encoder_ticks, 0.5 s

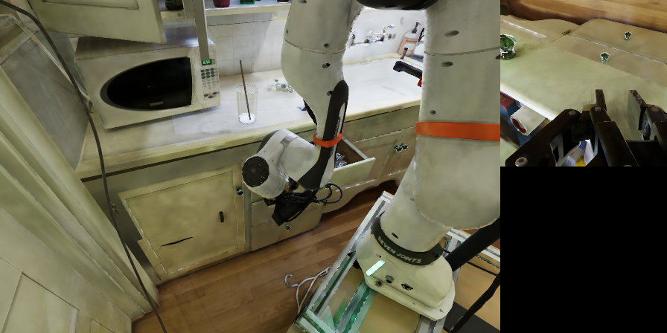R joints 9 20 0 -153 -80 142 107, 333 -33 -131, 7 -59 -81, 35 77 -53, 25. Camera 53 457 518, 50 -53 -68, -73 -68 0
2154,2275,2052,308,1136,3660,3263,25

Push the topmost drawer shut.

2160,2360,1998,429,953,3583,3333,26
